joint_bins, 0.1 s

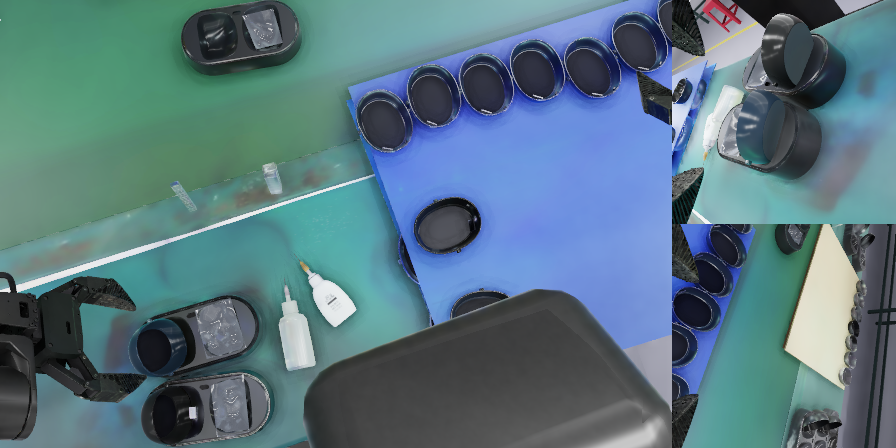R joints 15 -8 -41 -109 13 26 67, 378 -441 228, 76 31 -58, 37 -93 -1, 95. L joints 9 41 -6 -88 172 -3 90, 227 263 120, -29 -65 -71, 93 -3 -35, 95. Camera 147 43 1168, 15 -5 -99, -31 -95 0

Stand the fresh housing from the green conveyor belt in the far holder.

128 128 128 128 128 128 128 255 131 135 130 120 135 122 128 255
